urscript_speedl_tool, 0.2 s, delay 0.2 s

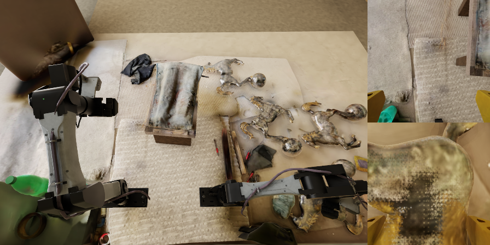R 691 982 65, 29 91 -31, -47 -15 -87, 82. L -311 573 364, 1 88 48, 100 0 -1, 94. Camera 1026, -1 88 47, 100 1 0

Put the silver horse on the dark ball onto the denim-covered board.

speedl(in_tool([0.086, -0.017, -0.076, 0.08, 0.18, 0.09]), a=5) # right
rq_move(142) # right
speedl(in_tool([0.000, 0.000, 0.000, 0.00, 0.00, 0.00]), a=5) # left
rq_move(0) # left
